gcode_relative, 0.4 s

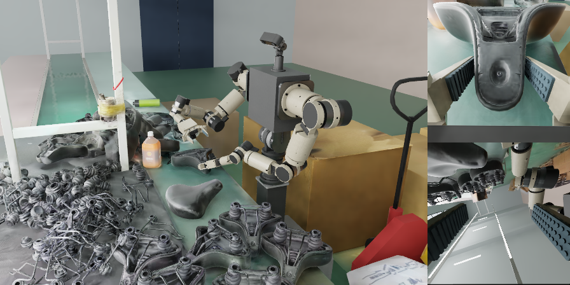R 379 -65 235, -17 97 -16, -95 -12 29, 76. L 328 -156 45, 19 -87 -45, -98 -21 1, 59. Camera 948 1674 884, -32 -88 -34, -94 34 0

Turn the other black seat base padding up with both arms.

T1 G91 G1 X0.0 Y0.0 Z0.0 A0.0 B0.0 C0.0 S75.5
T2 G91 G1 X-5.0 Y8.9 Z-1.2 A-0.1 B-0.1 C-3.6 S18.1
